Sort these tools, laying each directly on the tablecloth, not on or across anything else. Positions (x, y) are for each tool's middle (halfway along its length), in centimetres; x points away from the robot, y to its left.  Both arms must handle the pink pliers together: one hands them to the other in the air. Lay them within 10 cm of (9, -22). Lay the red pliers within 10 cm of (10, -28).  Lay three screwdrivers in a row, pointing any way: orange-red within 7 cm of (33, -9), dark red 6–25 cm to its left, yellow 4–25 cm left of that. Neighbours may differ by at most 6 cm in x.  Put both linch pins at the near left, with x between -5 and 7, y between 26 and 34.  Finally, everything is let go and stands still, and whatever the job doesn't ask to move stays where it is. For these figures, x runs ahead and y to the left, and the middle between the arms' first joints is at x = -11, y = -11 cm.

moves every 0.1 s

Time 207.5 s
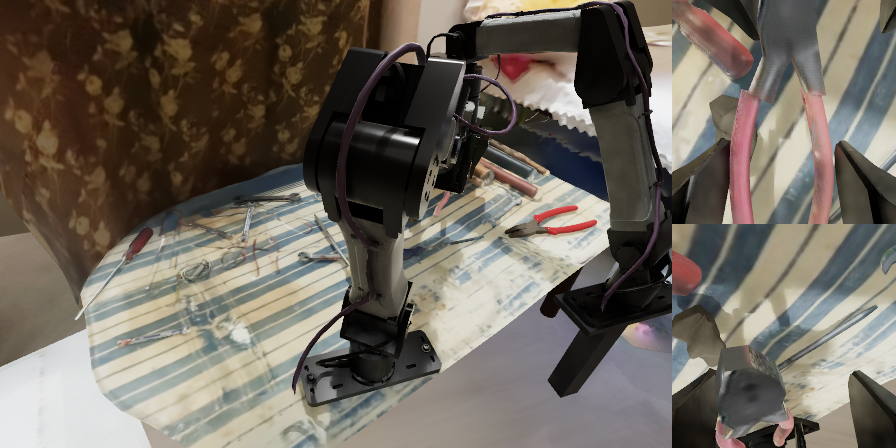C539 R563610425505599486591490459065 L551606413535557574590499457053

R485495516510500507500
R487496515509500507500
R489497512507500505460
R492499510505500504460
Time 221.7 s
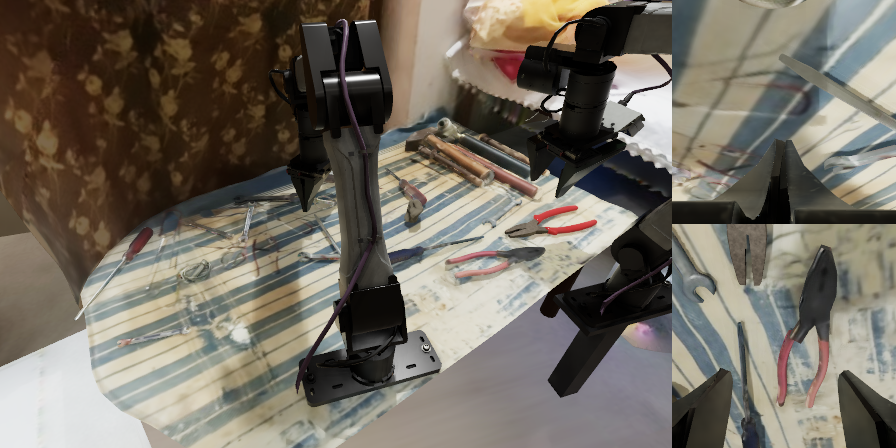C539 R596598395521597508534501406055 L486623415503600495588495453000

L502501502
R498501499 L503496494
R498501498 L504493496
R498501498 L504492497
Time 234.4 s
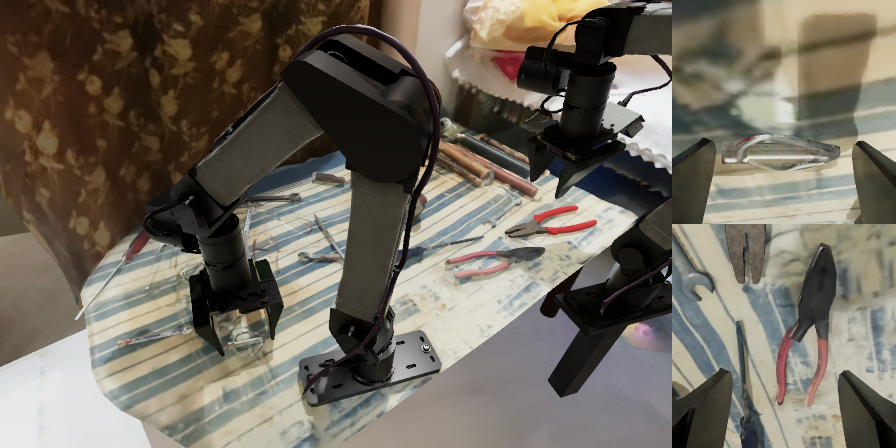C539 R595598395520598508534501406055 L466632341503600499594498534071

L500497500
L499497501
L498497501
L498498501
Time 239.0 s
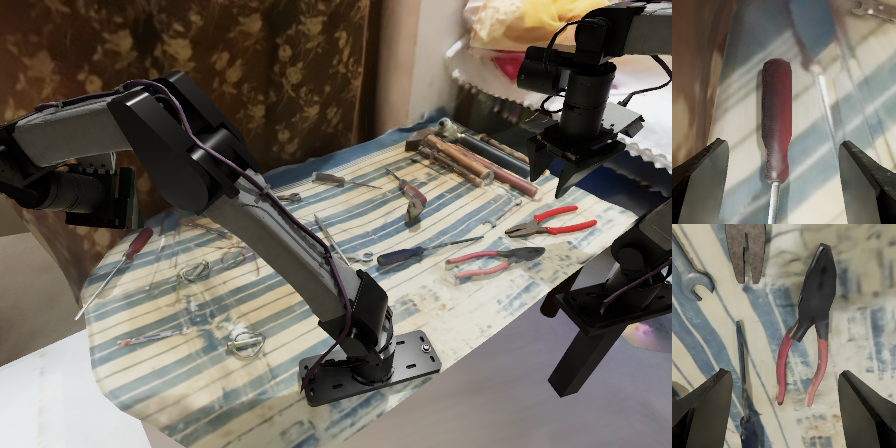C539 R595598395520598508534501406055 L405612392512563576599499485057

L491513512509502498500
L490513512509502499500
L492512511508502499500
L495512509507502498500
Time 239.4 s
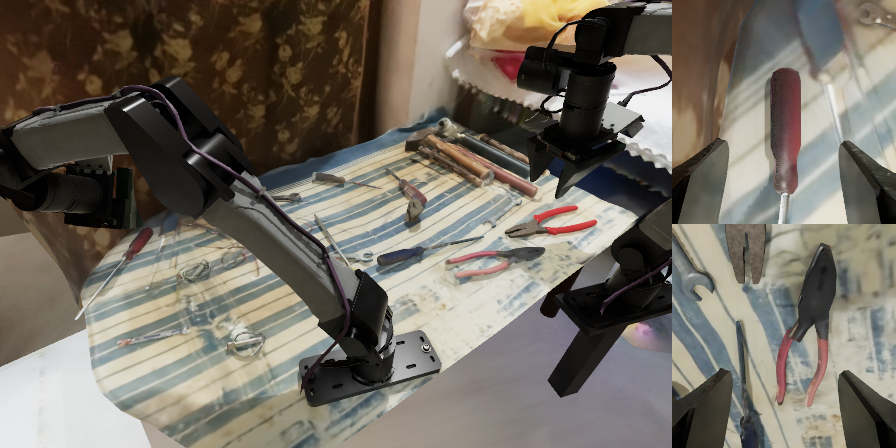C539 R595598395520598508534501406055 L403613394513562578599499484057

L495511508507502499500
L496512507506502498500
L498513507506502498500
L498513506506502498500
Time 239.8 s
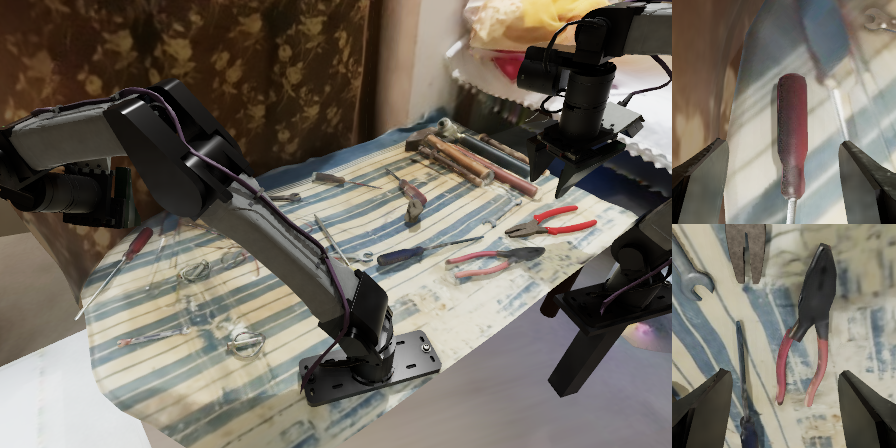C539 R595598395520598508534501406055 L403613395513560579599500484057

L499512505505501498500
L498507503504501499500
L498503502
L499502500
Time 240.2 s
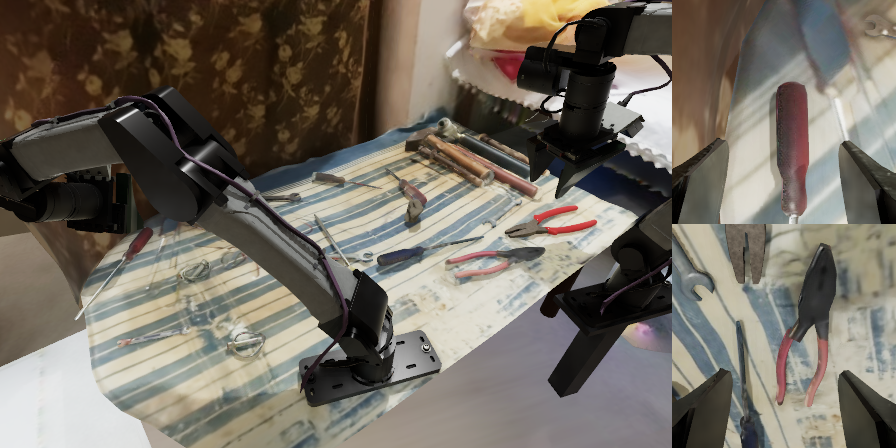C539 R595598395520598508534501406055 L403615396515557581598499482057

hold
hold
hold
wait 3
L502511499499499500494
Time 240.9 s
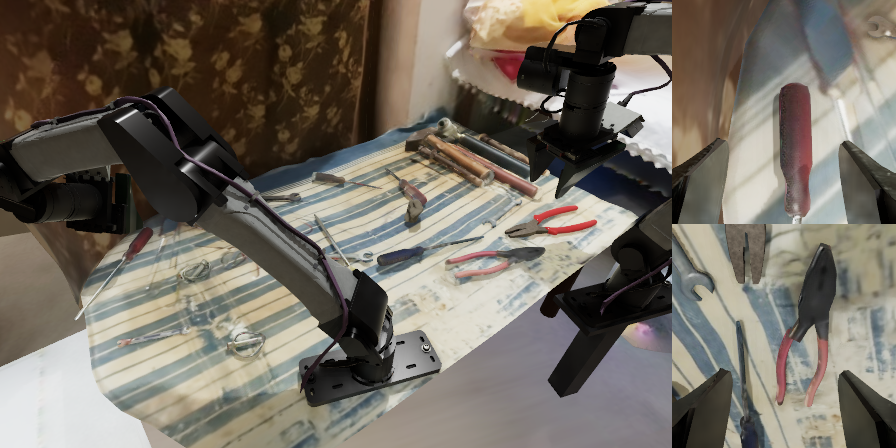C539 R595598395520598508534501406055 L402616396515556581598500482056

L504519498499498500494
L504519498
L499510500
L494502501500498504500
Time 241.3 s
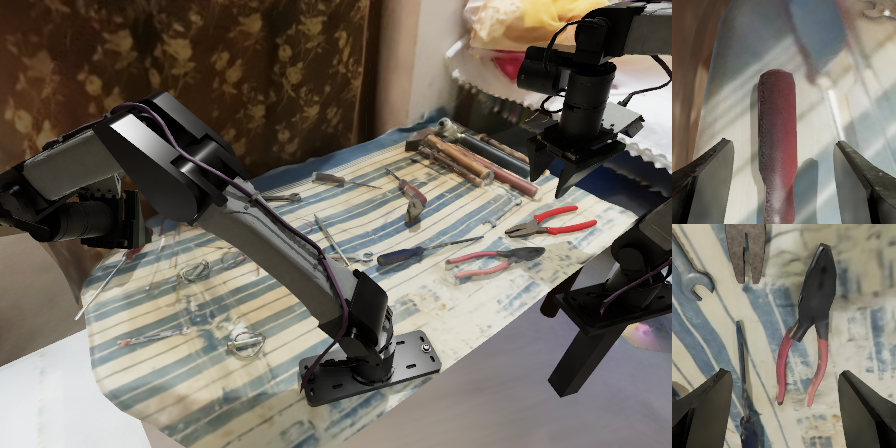C539 R595598395520598508534501406055 L404624395516556581598497483052

L495503501500498503500
L498504500
L498502500
L498503500
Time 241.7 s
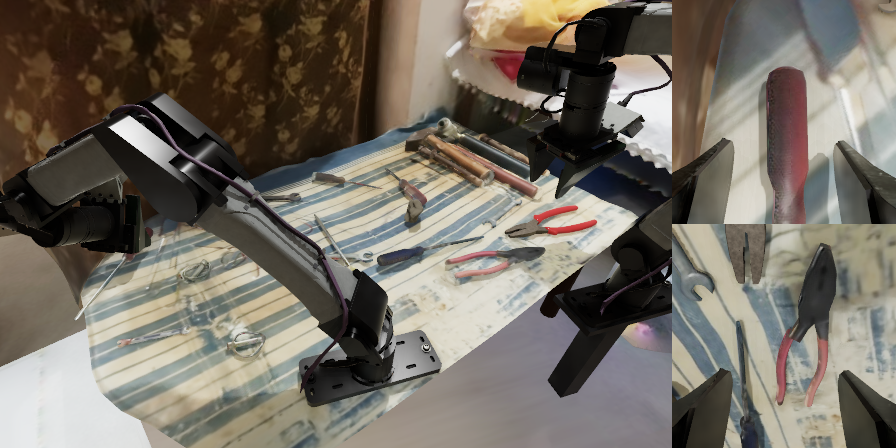C539 R595598395520598508534501406055 L403626396514556582599500483052

L499505500
L500507499
L501507499
L501505499498498498500
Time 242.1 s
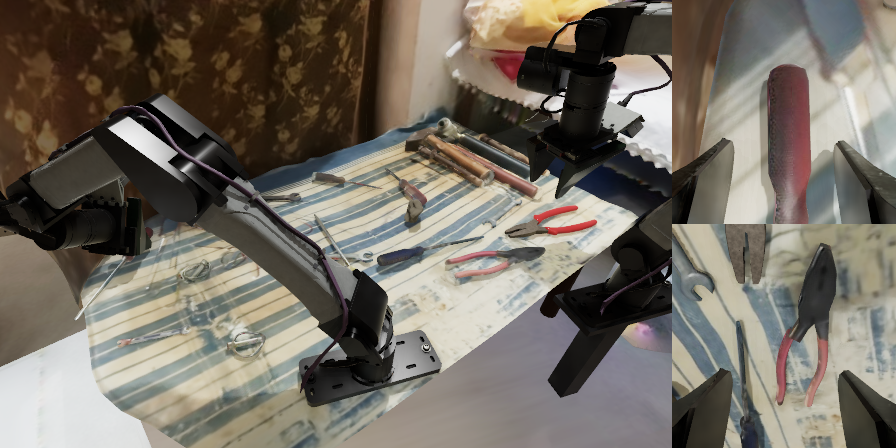C539 R595598395520598508534501406055 L403627396514556582599500483052

L500503499498498498500
L500503499498498498500
L500503499
L501503499
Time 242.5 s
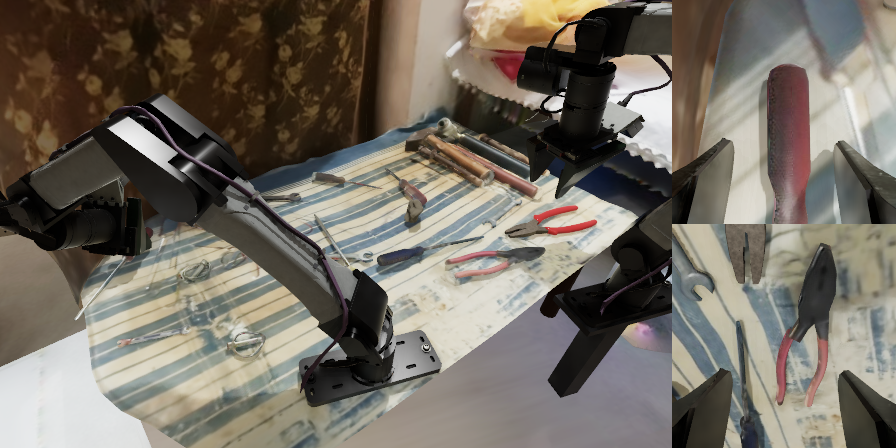C539 R595598395520598508534501406055 L403627396514556582599500483052

L501503499
L501503499499499499460
L501503499499499500460
L501502499499500500463
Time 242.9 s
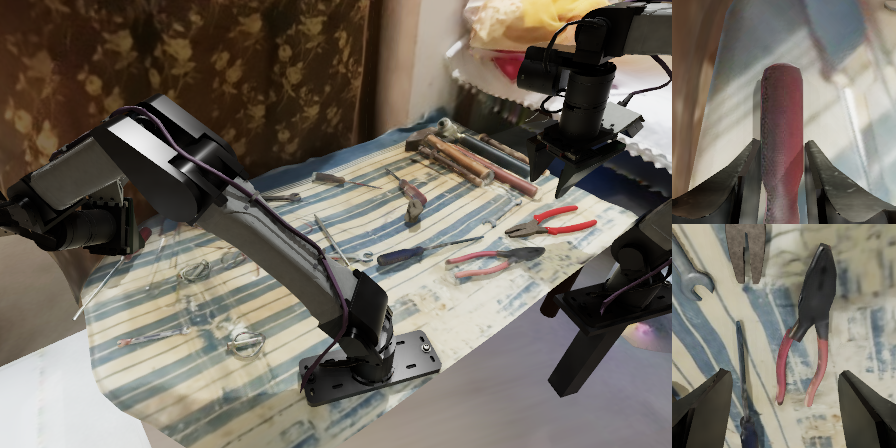C539 R595598395520598508534501406055 L403628396514556582599498485022

L500502499499500500479
L501502499499500501479
L501502499499500501479
hold
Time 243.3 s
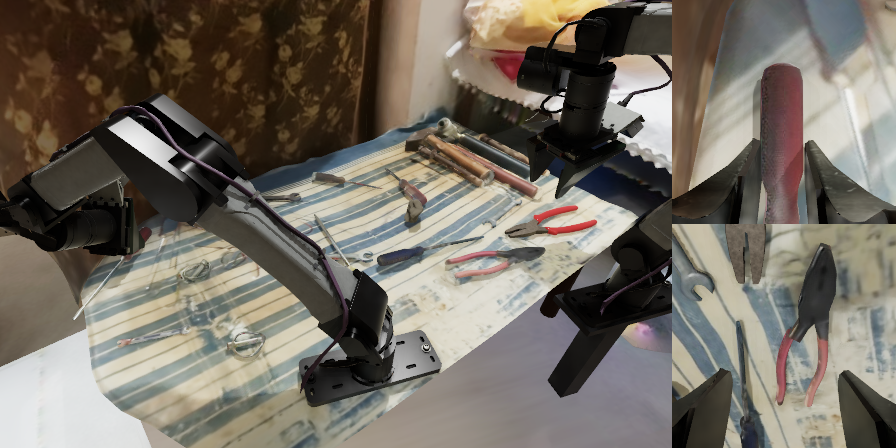C539 R595598395520598508534501406055 L403628396513556582599499485022

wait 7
L500494499
L500486499
L500476499
L500465499
L507456502497503502490
L515447506497507503490
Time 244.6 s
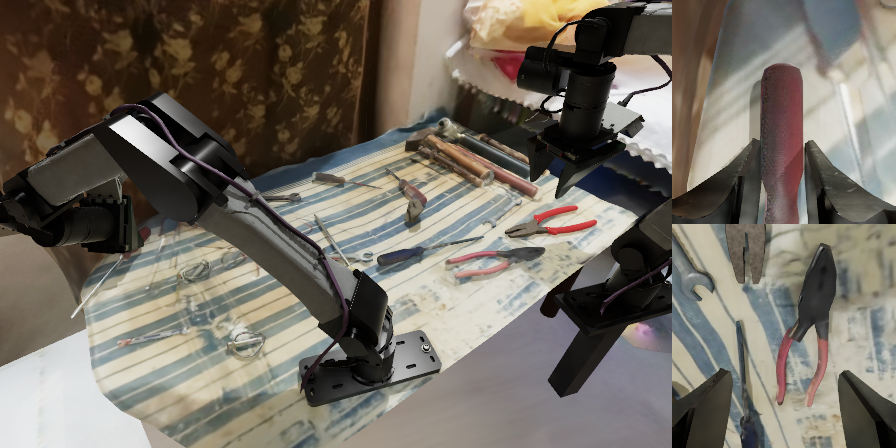C539 R595598395520598508534501406055 L404626395514558580599496485022

L528449511497510505490
L539451516497513506490
L546454519497515507490
L549463518497515507490
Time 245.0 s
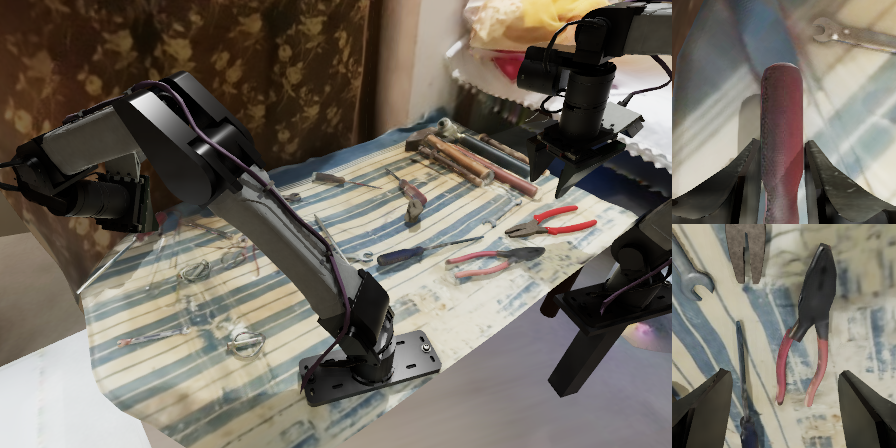C539 R595598395520598508534501406055 L414619399521563575597497475022

L549472515497515506490
L549477512497514505490
L532476509499511505490
L532475509500511505490
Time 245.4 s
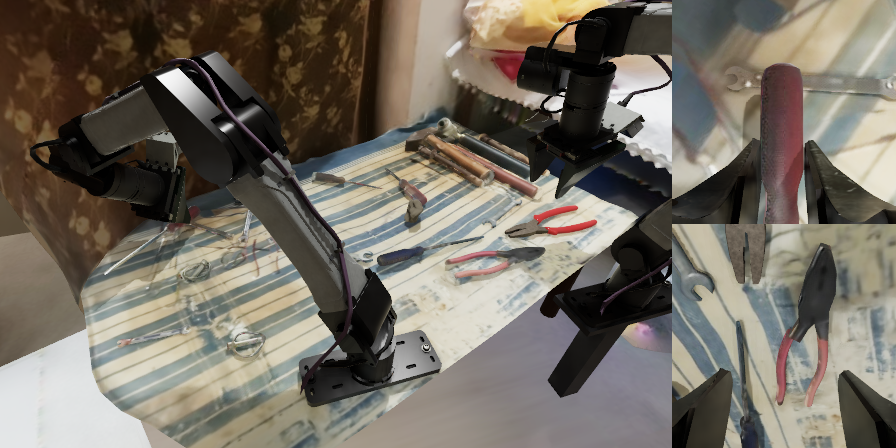C539 R595598395520598508534501406055 L427618403530566569593497463022

L535475511500512506490
L545476512499514505490
L535474511501511505490
L535474512502512505490
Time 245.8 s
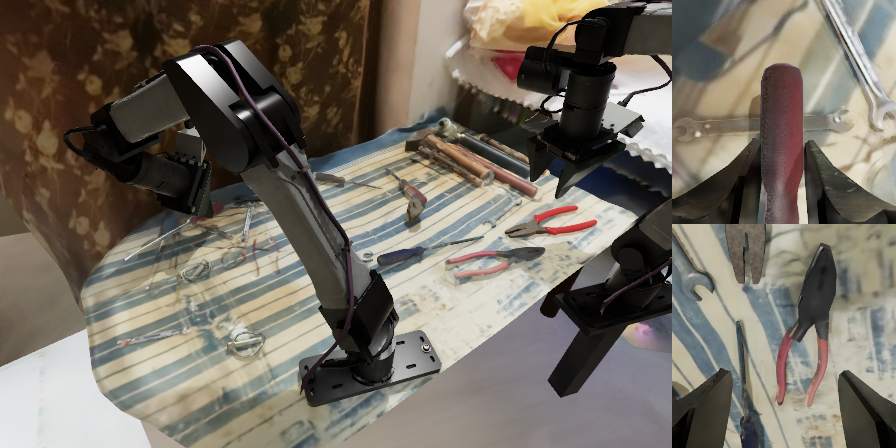C539 R595598395520598508534501406055 L438618407536569563588497453022

L537476511501512504490
L543478511500514504490
L534477510501511504490
L536477510502512503490
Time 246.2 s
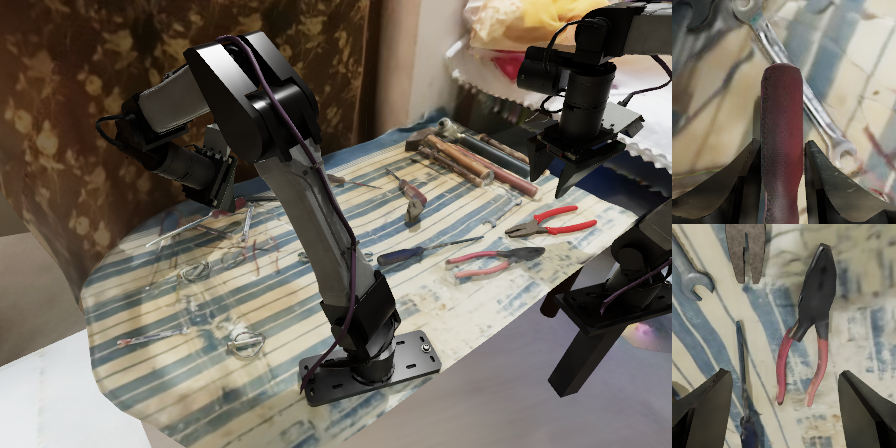C539 R595598395520598508534501406055 L449617411542570557582497443022

L537478509502512502490
L544479510501513502490
L549478513501515502490
L552477514502516501490
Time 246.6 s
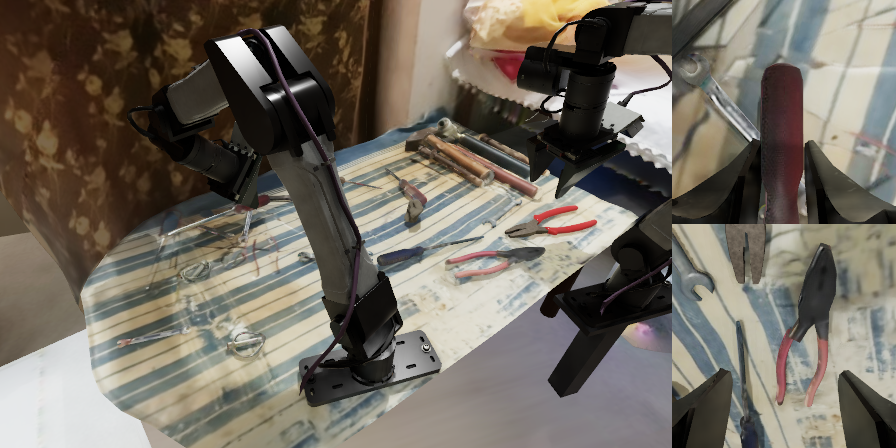C539 R595598395520598508534501406055 L461617415549571551575496434022

L547477512503515501490
L546479509503514500490
L546479509503514499490
L543478509503513499490
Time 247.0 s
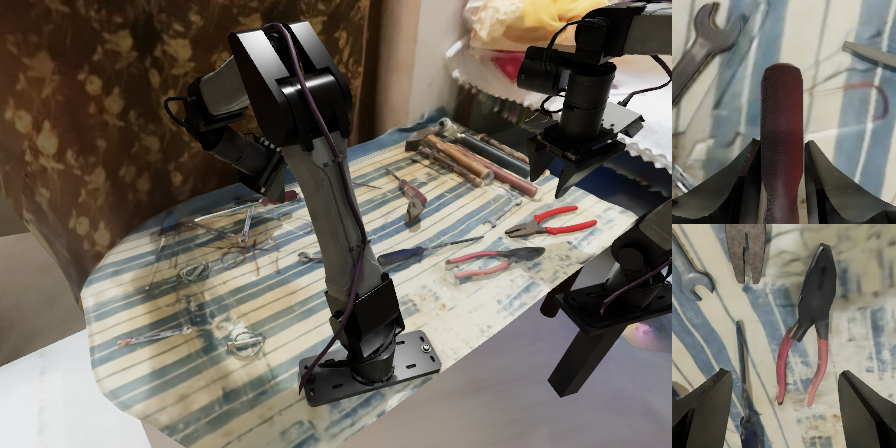C539 R595598395520598508534501406055 L474617419555571543565495424022

L544478510504513498490
L546478510504513498490
L541477508504512497490
L544477509505512496490
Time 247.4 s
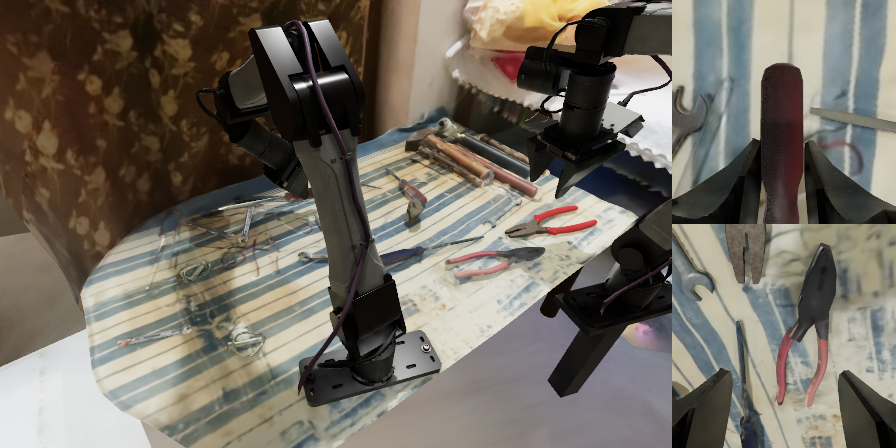C539 R595598395520598508534501406055 L486618423561571535555495417022

L545476510505512495490
L539476509506510495490
L542476511506511494490
L544477512506512493490
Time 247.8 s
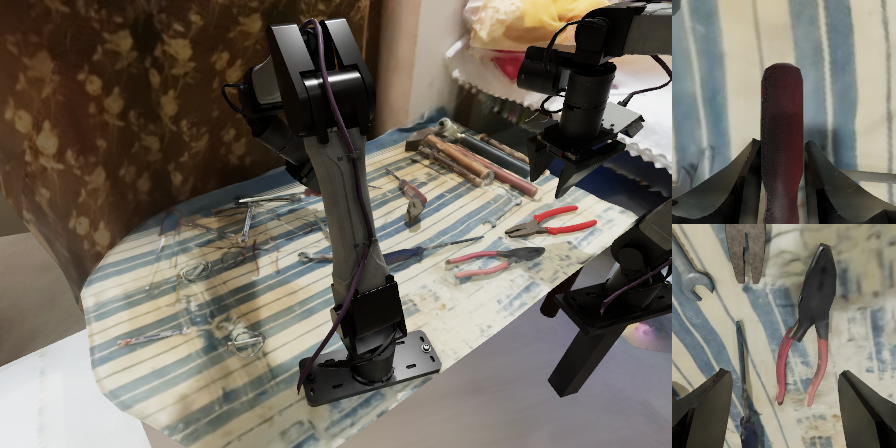C539 R595598395520598508534501406055 L497617425565570529546494411022

L534478510506509494490
L537478513506510493490
L538479515506510492490
L542481517507511492490
